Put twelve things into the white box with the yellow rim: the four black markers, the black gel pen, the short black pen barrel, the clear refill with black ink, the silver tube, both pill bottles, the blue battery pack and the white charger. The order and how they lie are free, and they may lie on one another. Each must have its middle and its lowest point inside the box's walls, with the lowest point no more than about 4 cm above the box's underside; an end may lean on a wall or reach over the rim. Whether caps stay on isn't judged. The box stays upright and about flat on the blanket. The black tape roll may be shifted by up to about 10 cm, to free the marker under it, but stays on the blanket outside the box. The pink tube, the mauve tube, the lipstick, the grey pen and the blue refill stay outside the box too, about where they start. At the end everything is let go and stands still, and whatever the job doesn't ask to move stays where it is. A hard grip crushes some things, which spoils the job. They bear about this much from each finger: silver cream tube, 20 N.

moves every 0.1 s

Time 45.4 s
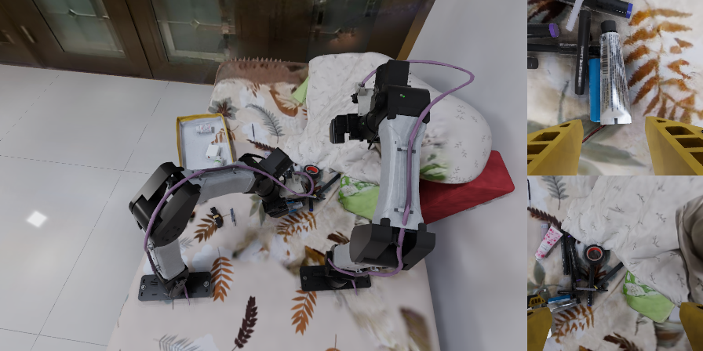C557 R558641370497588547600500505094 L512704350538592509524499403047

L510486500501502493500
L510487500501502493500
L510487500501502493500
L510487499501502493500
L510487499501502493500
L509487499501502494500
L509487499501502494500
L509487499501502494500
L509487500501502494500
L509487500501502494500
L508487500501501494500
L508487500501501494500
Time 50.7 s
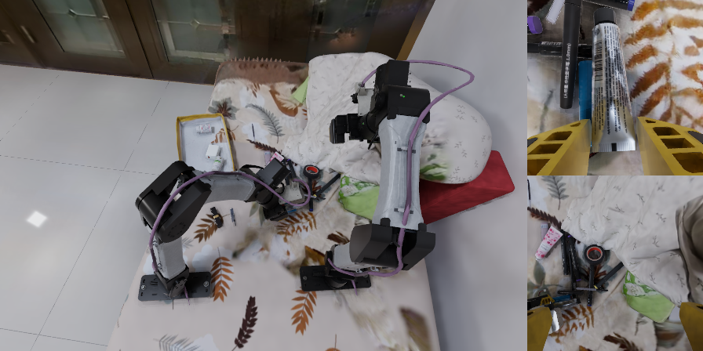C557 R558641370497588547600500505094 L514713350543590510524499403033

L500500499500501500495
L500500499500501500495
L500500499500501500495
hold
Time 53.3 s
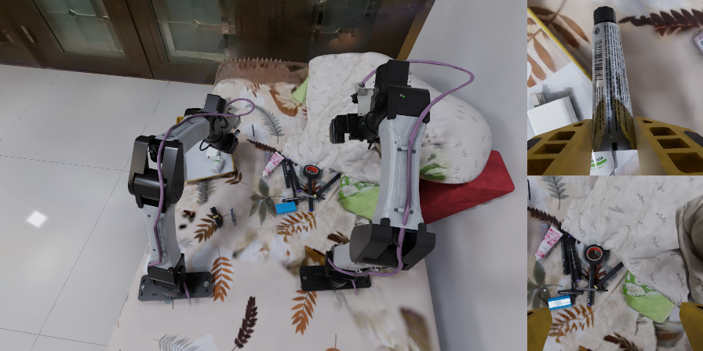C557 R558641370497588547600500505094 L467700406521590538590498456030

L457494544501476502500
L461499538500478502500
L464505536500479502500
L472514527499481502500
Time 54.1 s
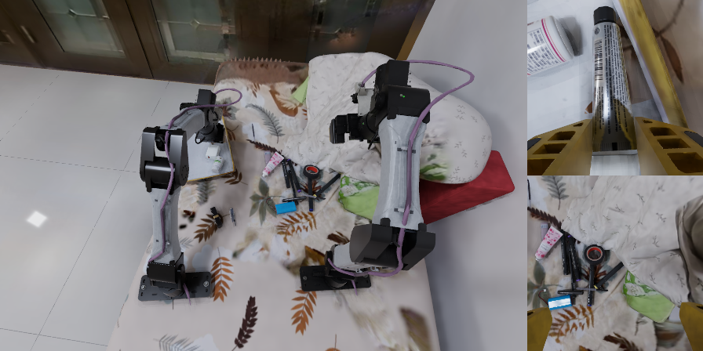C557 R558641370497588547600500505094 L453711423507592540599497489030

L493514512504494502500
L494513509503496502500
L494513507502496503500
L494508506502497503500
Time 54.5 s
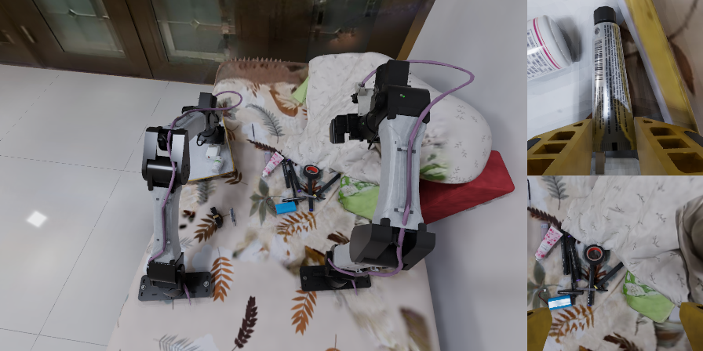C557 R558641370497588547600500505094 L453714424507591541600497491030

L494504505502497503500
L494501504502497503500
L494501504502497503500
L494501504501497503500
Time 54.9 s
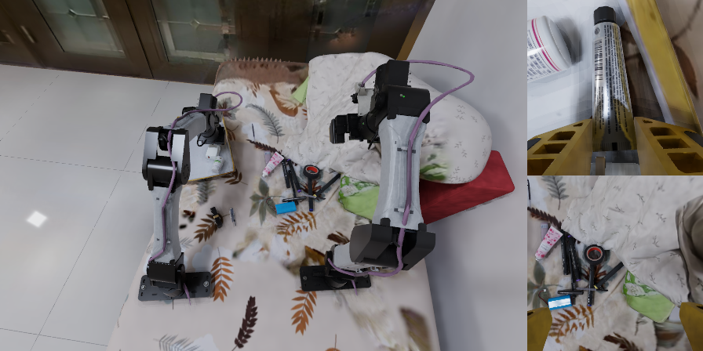C557 R558641370497588547600500505094 L453715425507591542600497491030

L494500503501497503500
L494500503501497503500
L494500503501497503500
L494500503501498503500
L495500503501498503500
L496500503501498502500
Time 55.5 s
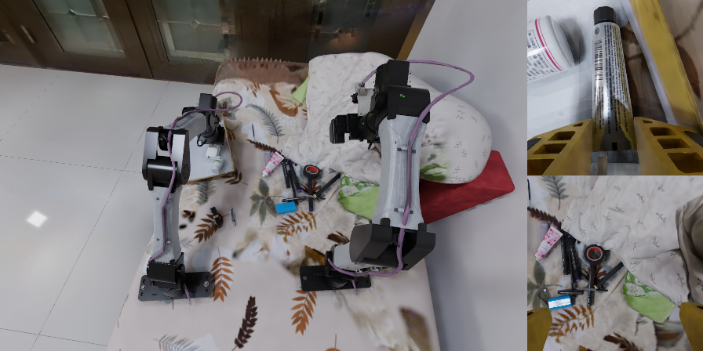C557 R558641370497588547600500505094 L452715425506591542600497492030

L496500503501498502500
L496500503
L496500503
L496500503
L496500503
L497500503
L497500503
L497500503
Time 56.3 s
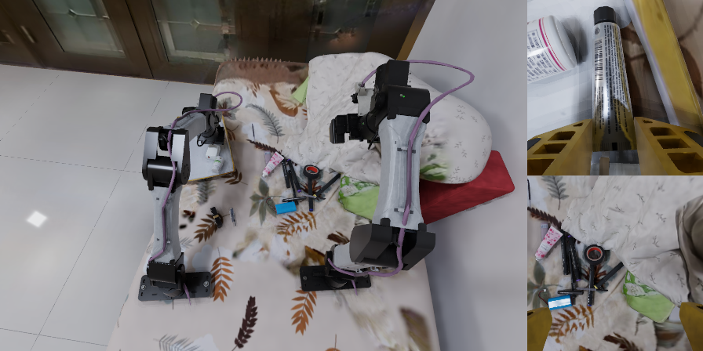C557 R558641370497588547600500505094 L452715425505591542600498493030

L498500503
L498500503
L498500502
L499499503
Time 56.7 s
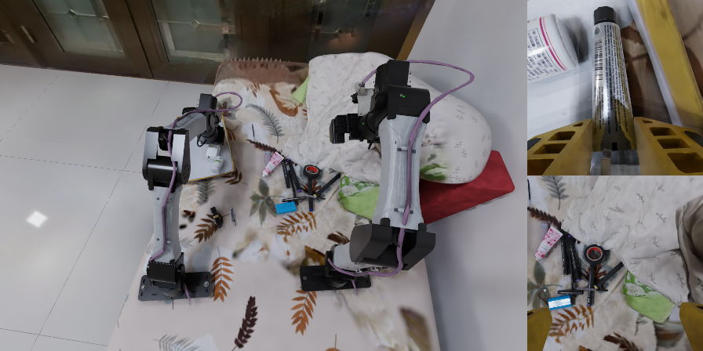C557 R558641370497588547600500505094 L452715425504591542600499493030

L499499503
L499499502
L499498502501500501514
L499499502501499501510
L499498502501499501505
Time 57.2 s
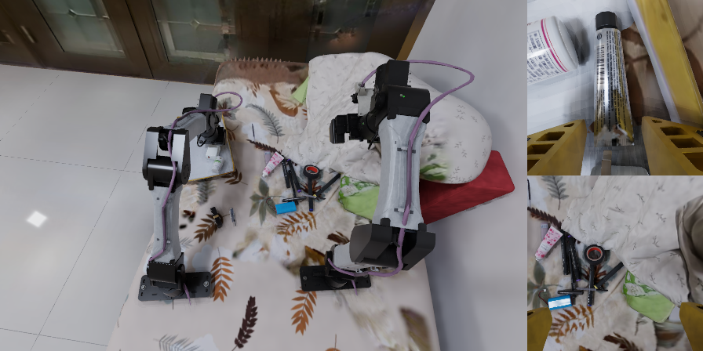C557 R558641370497588547600500505094 L451715425504590542600499493041

L499499502
L499499501
L499499501
L499499501
L499487498
L499475496
L505459488500508500500
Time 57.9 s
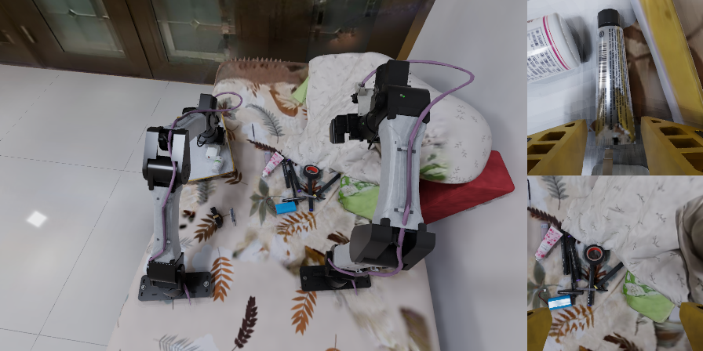C557 R558641370497588547600500505094 L451716424503591541600499494040

L512442482501515500500
L532437472503525499500
L551442464505532498500
L568462454503538498495
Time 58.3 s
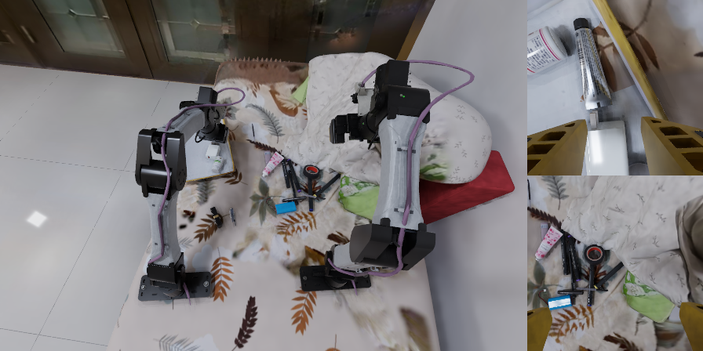C557 R558641370497588547600500505094 L458702417510590542597501475039

L576481449500540499500
L575490449500540499495
L571488452501539498500
L569482454503539497495
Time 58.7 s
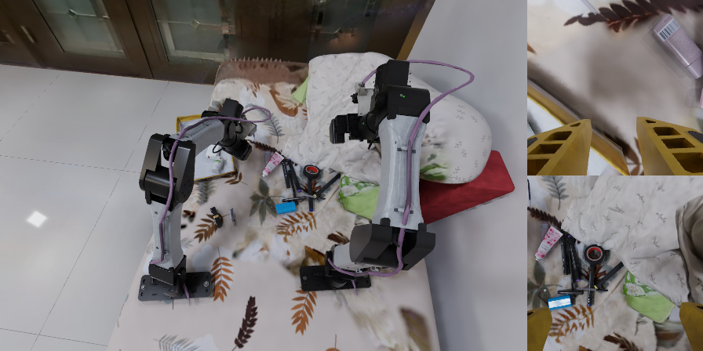C557 R558641370497588547600500505094 L481704400524592530580499440033

L570477456504539496495
L570478454504539495495
L570481452503539495495
L568483449501538496495
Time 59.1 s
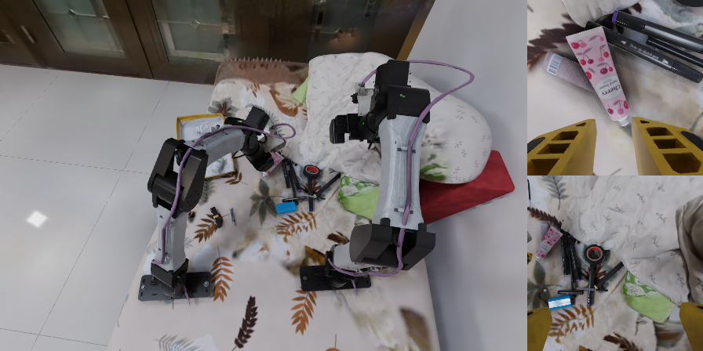C557 R558641370497588547600500505094 L503703387536591521552500414025

L567484448501538497500
L564484452500536497500
L562485457500535496500
L554494462499531497500
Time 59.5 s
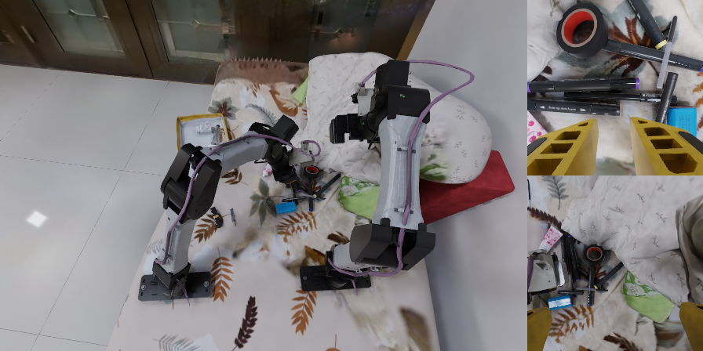C557 R558641370497588547600500505094 L523699373543590509519501402024

L545503463497528498500
L535508467497523499500
L530509472497519499500
L519503481498513498500
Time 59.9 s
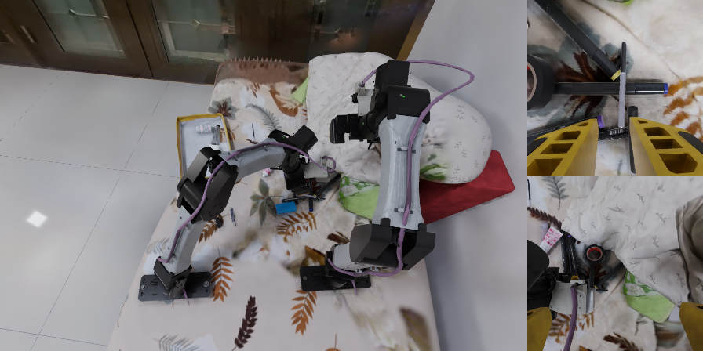C557 R558641370497588547600500505094 L534704365542591499498500400024

L512498489498508498500
L506493493498505497500
L505492495498504497500
L504493495498504497500
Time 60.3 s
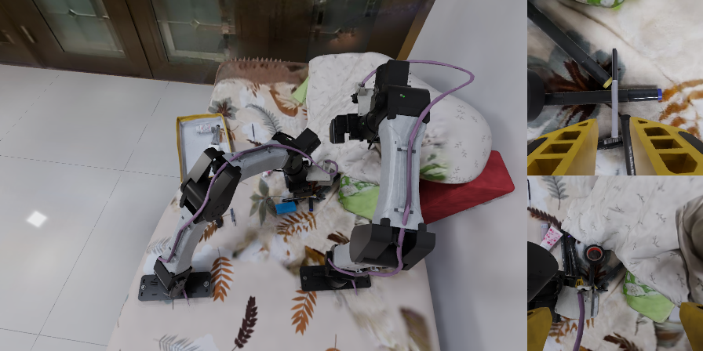C557 R558641370497588547600500505094 L535704363542591498494500400024

L504493495498503498500
L504493495498503498500
L504493495498503498500
L504493496498503498500
L503493496498503498500
L503493496498503498500
L503494495498503498500
L503494495498503498500
L503494495497502498500
L503494495497502498500
L503494495497502498500
L503494495497503498500
L503494495497502498500
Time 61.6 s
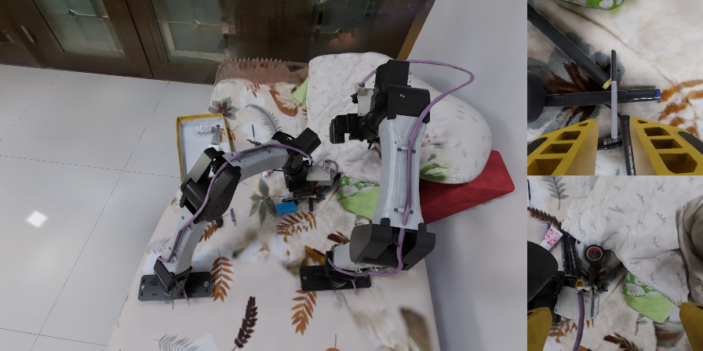C557 R558641370497588547600500505094 L535704363543590497493500400024

L503494496498502498500
L503496496498502498500
L502496496498502498500
L502496496
L502496496
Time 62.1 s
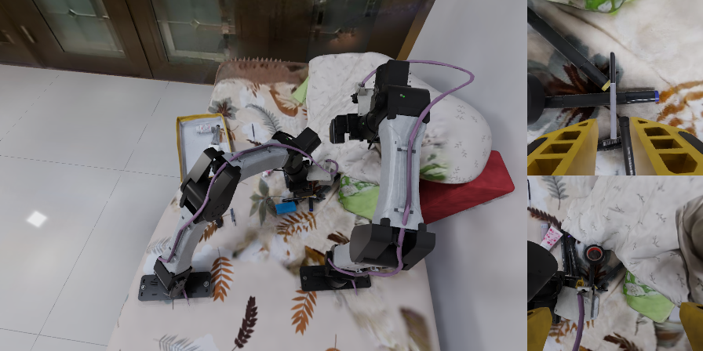C557 R558641370497588547600500505094 L536704363543590497493500400024

L502496496
L502496496
L502497497
L502497498
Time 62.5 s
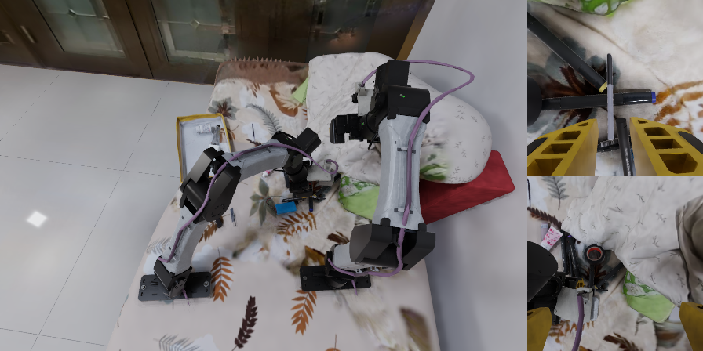C557 R558641370497588547600500505094 L536703362544590495492498400024

L501497499
L501497499
L507502501500501504500
L514507503501501508500
L511515504501500511500
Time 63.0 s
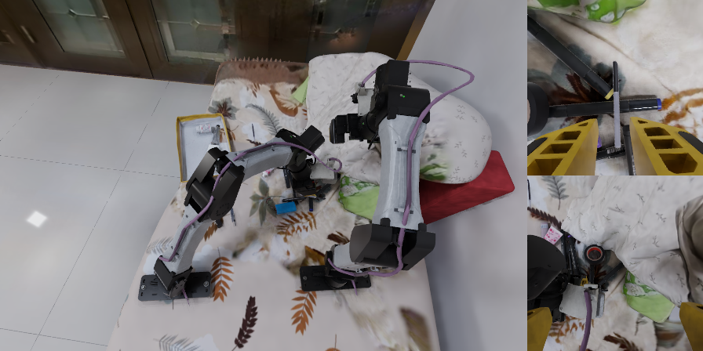C557 R558641370497588547600500505094 L538703364543590495492498400024

L503524499501500514500
L493526496500499514500
L491524499500498512500
L492519501501498508500
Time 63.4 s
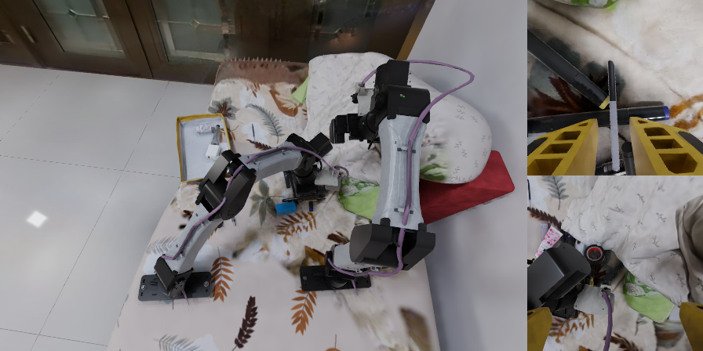C557 R558641370497588547600500505094 L539711363533594494490497401024

L495515502502498505500
L497512501502499503500
L497512500
L496512499
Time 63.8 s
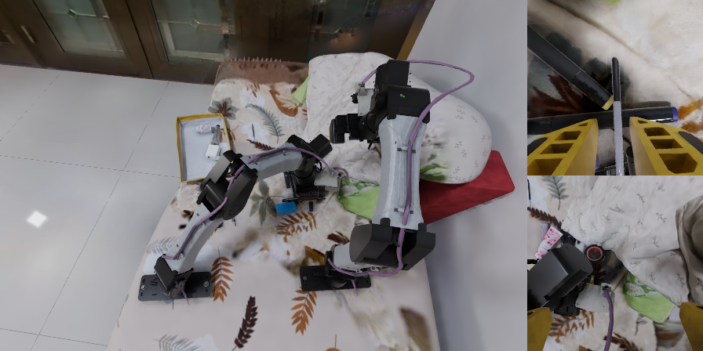C557 R558641370497588547600500505094 L539713364532595495491498400024

L496511498500499503500
L496509499
L497509499
L497509499
L497508499
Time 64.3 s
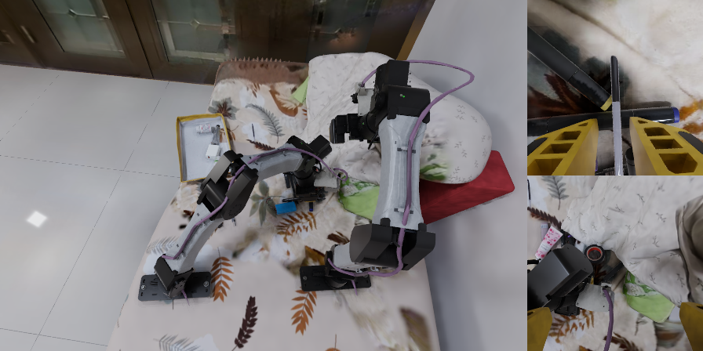C557 R558641370497588547600500505094 L539713363532595495491498400024

L497507499
L497507499
L497506499
L497506499
L497506499
L497506499
L497506499
L497506499
L497506498
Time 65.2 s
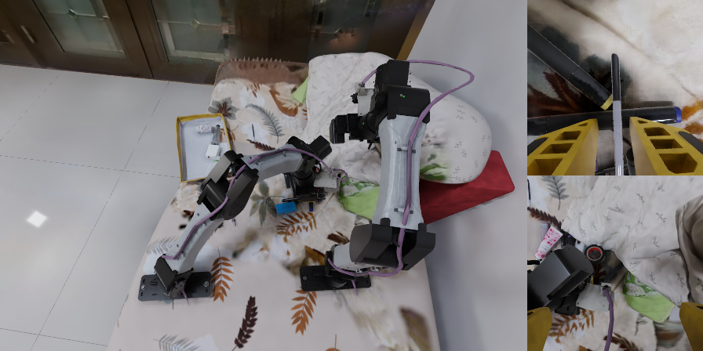C557 R558641370497588547600500505094 L539714364531595496491498400024

L498504498
L499503499
L499502499
L499502499
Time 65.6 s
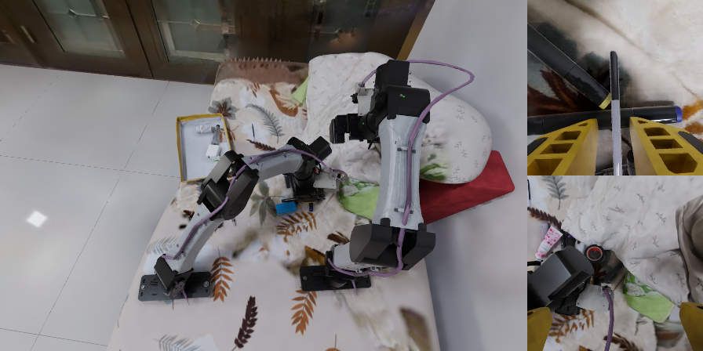C557 R558641370497588547600500505094 L538715363530595496491498400024

L499502500
L500502499
L499502499
hold
L499502499
L499502499
L500502499500500500495
L500502499500500500495
L499502499499500500491
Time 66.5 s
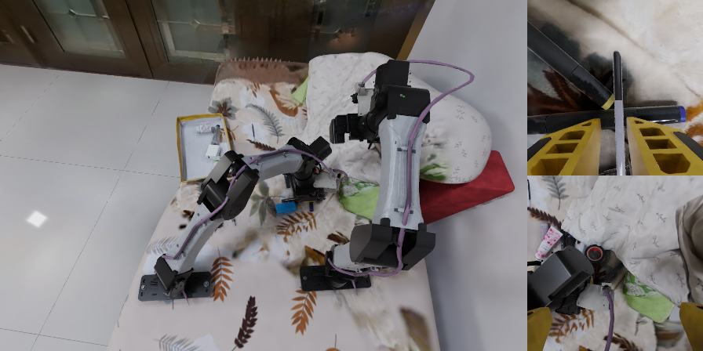C557 R558641370497588547600500505094 L539715364530595497492500400018

L499501498499500501491
L498501497499500501493
L498502496498500501495
L498502496498500501495
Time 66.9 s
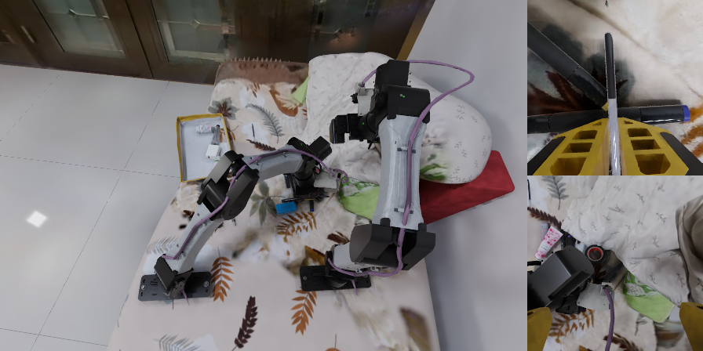C557 R558641370497588547600500505094 L539715364531595498492500400005

L498501496498500501495
L498501496
L498501496
L498502496
L498501496498501501506
L498501496
L498502496
L498501496
L498501496
L498501496
L498501496
L498501496
L499501496
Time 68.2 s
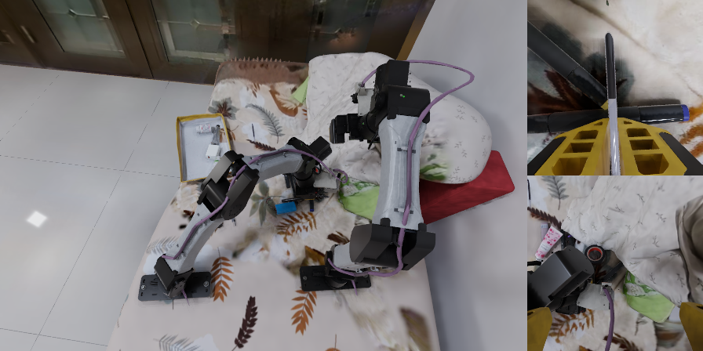C557 R558641370497588547600500505094 L539715364530595497492500400005

L499501497
L500501497
L500501498
L500501498
L500501498
L500501498
L500501498
L500501498
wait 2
L501501498
hold
L500490499
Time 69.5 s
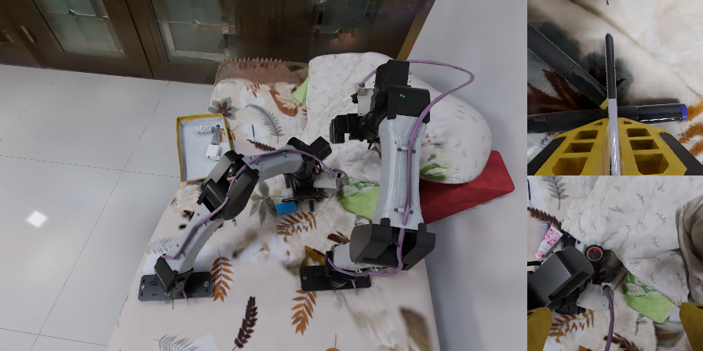C557 R558641370497588547600500505094 L538715364530595497492499400005

L500480499
L497462501500496499500
L495446507501491498500
L477445521503479495500
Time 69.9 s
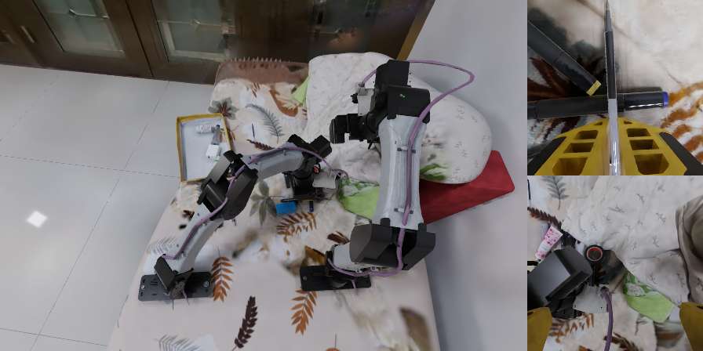C557 R558641370497588547600500505094 L536712362526596493494494400005

L457445533505468493500
L437453544507459492500
L429462554509454491500
L432470558512453492500
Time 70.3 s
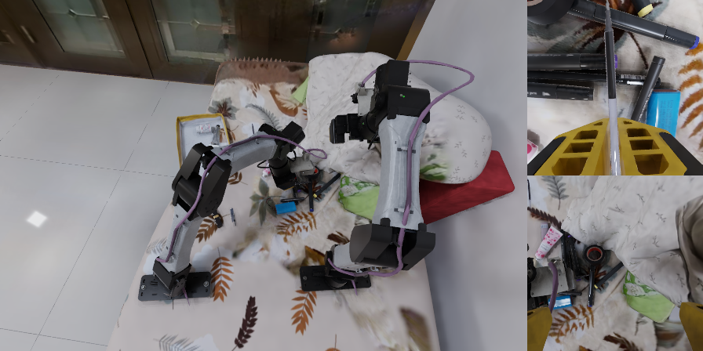C557 R558641370497588547600500505094 L515705370528596501531492405005

L435475557513454493500
L436475557514454493500
L434473558515454494500
L430471560516453495500
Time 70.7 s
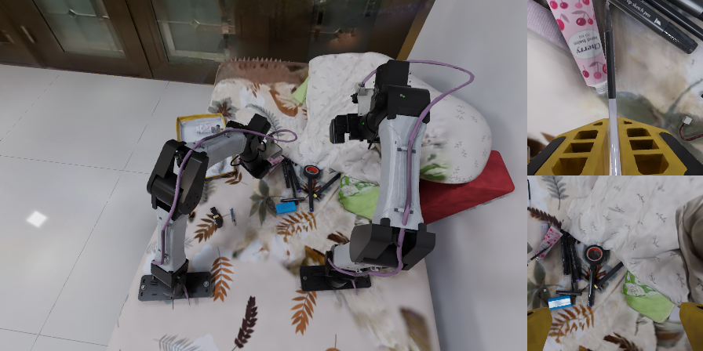C557 R558641370497588547600500505094 L493706382525596515569494428005

L429470560517453496500
L429471557517454497500
L429472554516455498500
L431472551516457499500
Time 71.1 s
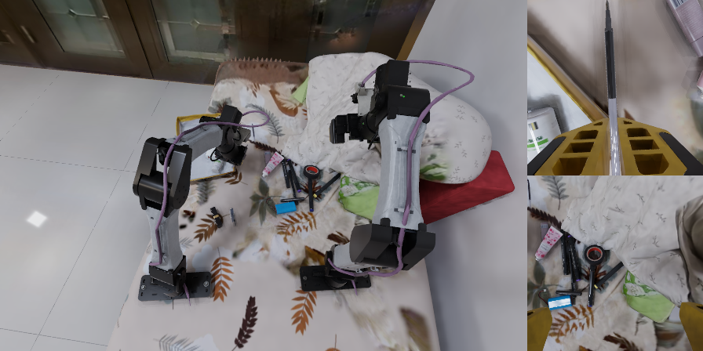C557 R558641370497588547600500505094 L472705395516595529593496463005

L432472549516459500500
L435473548515461502500
L438474549515463502500
L442477548514465503500
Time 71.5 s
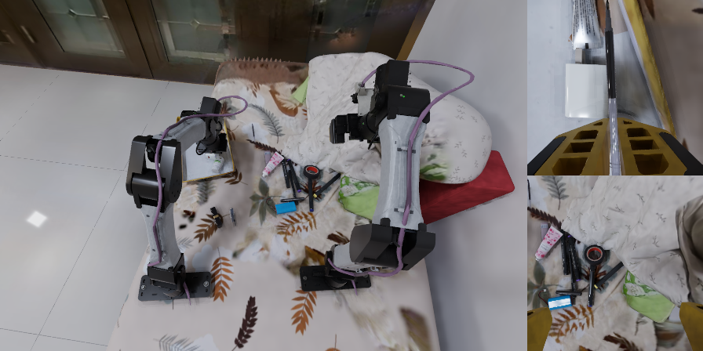C557 R558641370497588547600500505094 L457703404504593537600498494005

L443481543512466503500
L447488538511468504500
L451493534511470504500
L460502527510473505500
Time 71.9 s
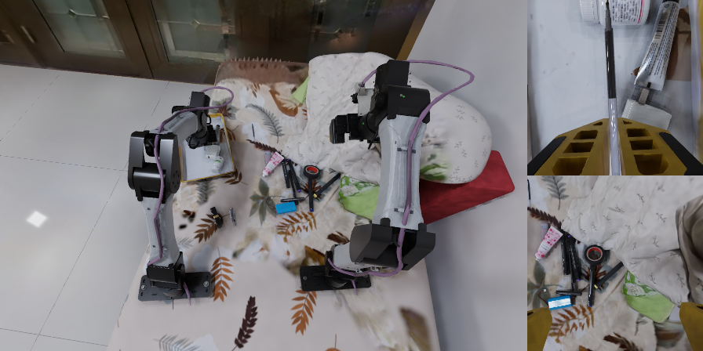C557 R558641370497588547600500505094 L442706414491592539597499524005

L468507525510475505500
L476507524511480505500
L480504524511484504500
L483498524512488504500
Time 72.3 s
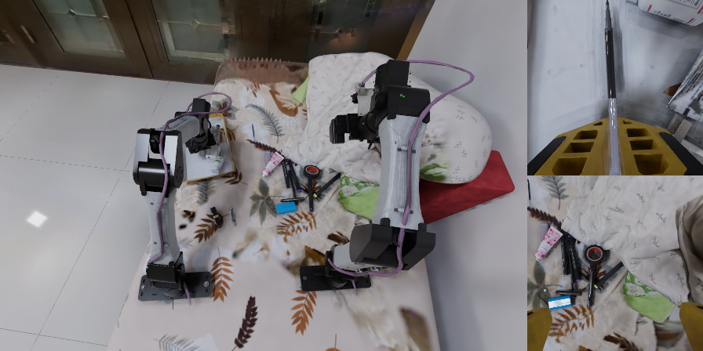C557 R558641370497588547600500505094 L438714415484592537592501538005

L484497522511491504500
L486498519510493504500
L487500516508495503500
L489497513507495503500
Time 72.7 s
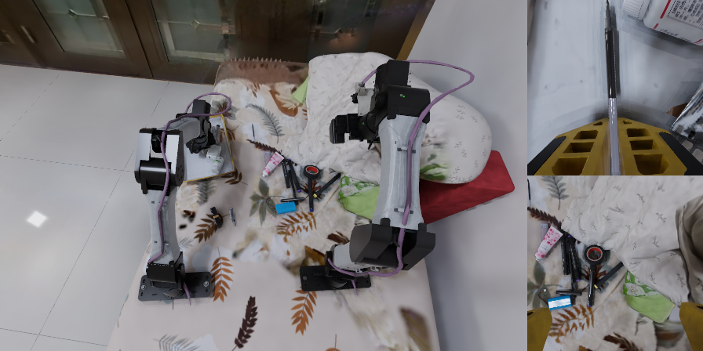C557 R558641370497588547600500505094 L437716418482590540591500541005

L489494511506496503500
L489494510506496503500
L489494510506496503500
L489494510506496503500
L489494509506496503500
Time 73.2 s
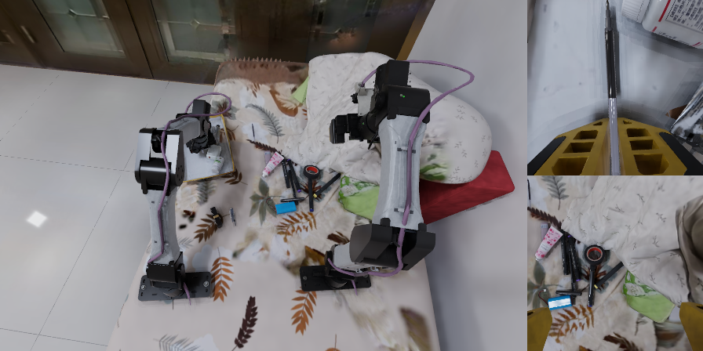C557 R558641370497588547600500505094 L437716418482590540591500541005

L489494509506496503500
L489495509506496503500
L489495509505496503500
L489495509505496503500
L489494509505496503500
L489494509505496503500
L489495509505496503500
L489494509505496503500
L489495509505496503500
L489494509505496503500
L489494509505496503500
L489494509505496503500
L489495509505496503500
L489494509505496503500
L489494508505496503500
L489495508505496503500
L489495507505496503500
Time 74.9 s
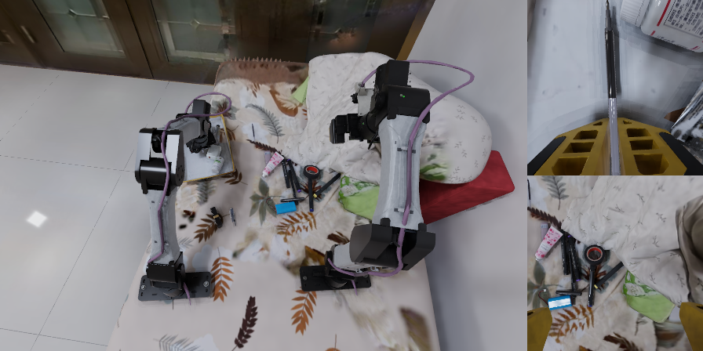C557 R558641370497588547600500505094 L437716419482589541591500541005

L489495507504496503500
L489495506504496503500
L489495506504496503500
L489495506504496503514
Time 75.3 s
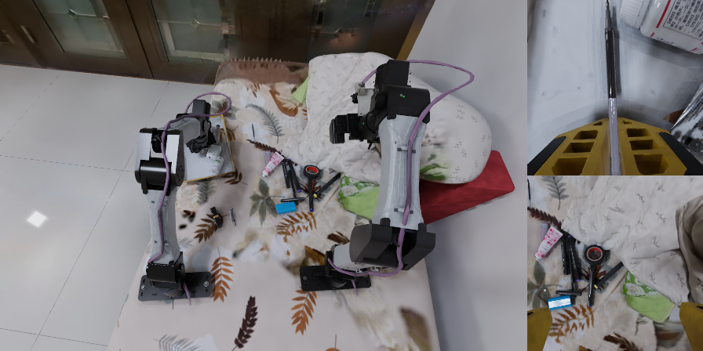C557 R558641370497588547600500505094 L437716419482589542591499541007

L489495506504496503512
L489495505504496503507
L489495504503496503500
L491495504503496503500
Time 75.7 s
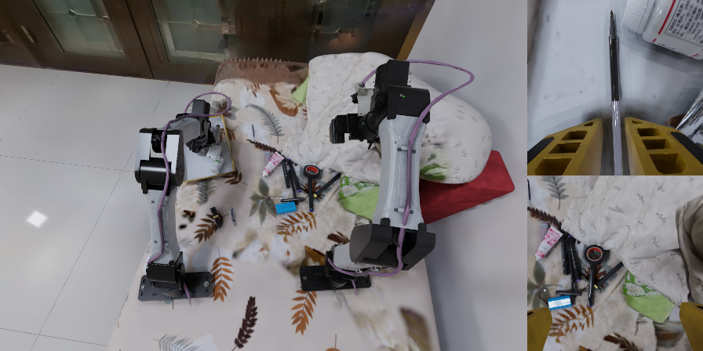C557 R558641370497588547600500505094 L437716420481589542591499542017

L492496503503497502500
L494483501503497502500
L496470498502497502500
L506454490502507502500
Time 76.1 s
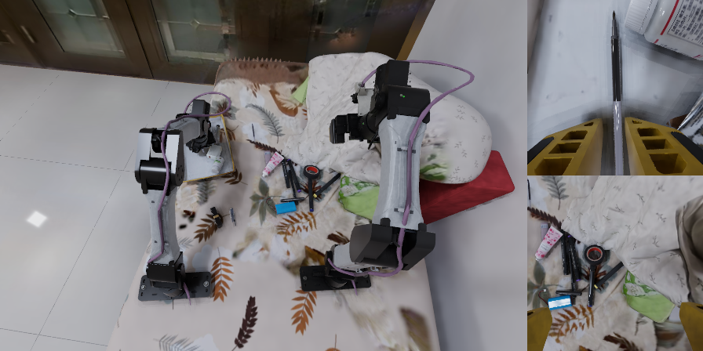C557 R558641370497588547600500505094 L437716419480589541591500542017

L516438483502518502500
L537437474504530501500
L558444469505539499500
L575462464504545499500
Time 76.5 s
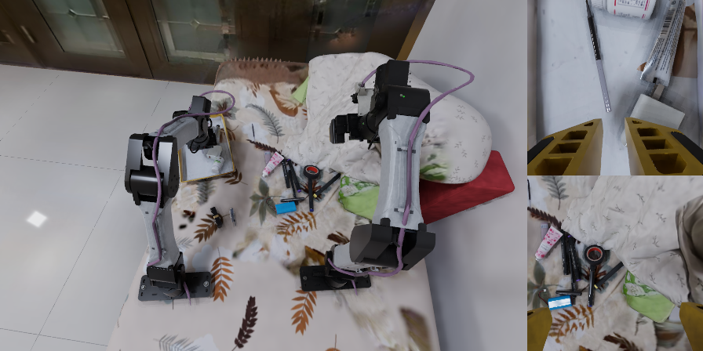C557 R558641370497588547600500505094 L446704409491590543598501518017

L581476465504547498500
L579481466504547498506
L577478468506546497506
L577474470507546497507
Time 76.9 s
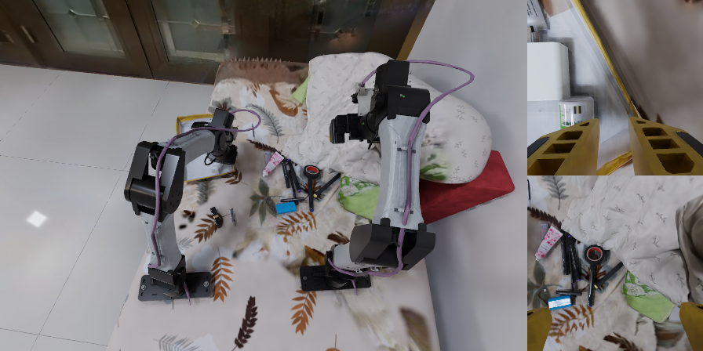C557 R558641370497588547600500505094 L469705394510592538596500472023

L579472469508546496500
L579473467507546495505
L578476464506546495500
L576477462505546496500
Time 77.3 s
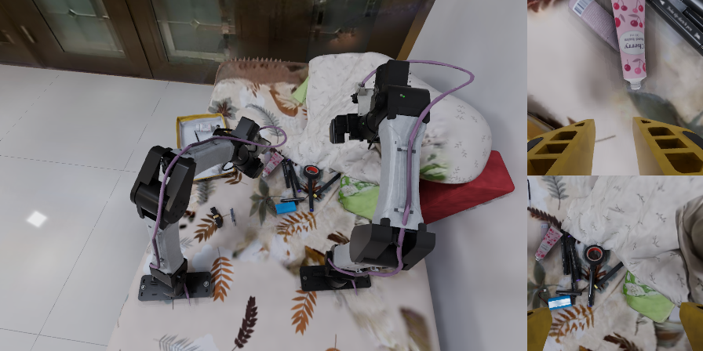C557 R558641370497588547600500505094 L492704382528592529574499433028

L576478461505546496500
L575478464504544495500
L573481467504542495500
L563489469502538496500
